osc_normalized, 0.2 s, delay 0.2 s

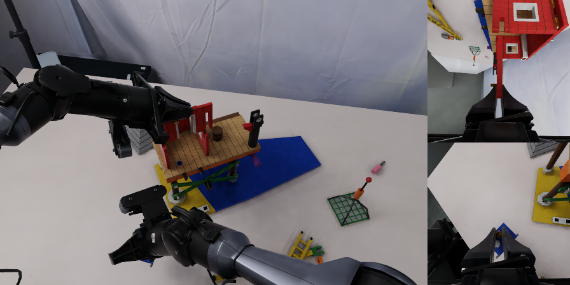R 203 122 100, 21 52 -83, 65 -71 -28, 11. L 389 69 287, 45 -74 -50, 86 52 0, 5. Camera -16 -55 734, 60 10 -79, 16 -99 0

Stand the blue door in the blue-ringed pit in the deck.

[-0.024, -0.076, 0.040, 0.098, 0.090, -0.178, 1.00, 0.000, 0.000, 0.000, 0.000, 0.000, 0.000, 1.00]
